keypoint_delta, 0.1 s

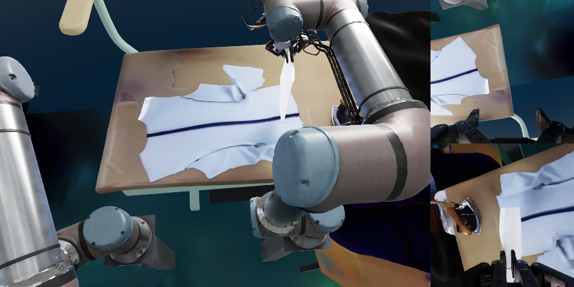R 240 617 679, 36 93 9, -93 34 15, 9. L -505 501 448, 7 87 49, -99 0 14, 88. Camera 958, -1 87 49, 100 1 0

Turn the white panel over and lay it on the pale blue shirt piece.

R410538428520484516539484501 L476494486506500503505499494
